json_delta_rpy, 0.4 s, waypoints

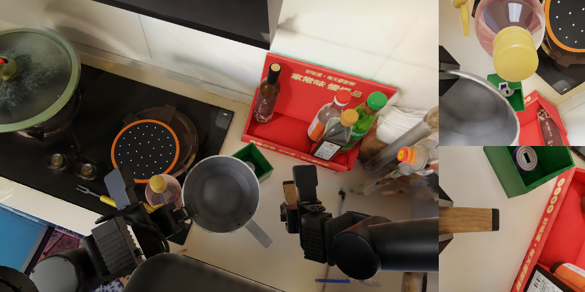R 368 -102 70, 41 13 -91, 41 -91 6, 30. L 251 127 185, 54 -31 -78, 54 -59 60, 4. Camera 148 22 886, 36 13 -93, 34 -94 0

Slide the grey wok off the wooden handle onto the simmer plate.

{"right": {"position": {"x": 6.3, "y": 23.6, "z": -42.1}, "rotation": {"roll": 6.9, "pitch": -6.5, "yaw": -7.5}, "grip": 0.00}, "left": {"position": {"x": 41.7, "y": 30.0, "z": 81.7}, "rotation": {"roll": 2.2, "pitch": -9.2, "yaw": -5.5}, "grip": 0.00}}
